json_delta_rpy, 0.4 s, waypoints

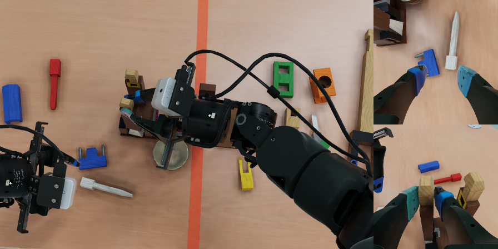R 300 98 154, 23 95 -23, 97 -23 2, 14. L 202 192 80, 18 -59 -79, -93 16 -33, 33. Camera 44 4 914, 29 1 -96, 3 -100 0

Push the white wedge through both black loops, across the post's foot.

{"right": {"position": {"x": 3.4, "y": -2.7, "z": -1.7}, "rotation": {"roll": 0.1, "pitch": -0.3, "yaw": -0.1}, "grip": 0.00}, "left": {"position": {"x": -0.1, "y": -0.1, "z": 0.0}, "rotation": {"roll": -0.1, "pitch": 0.0, "yaw": 0.0}, "grip": 0.35}}
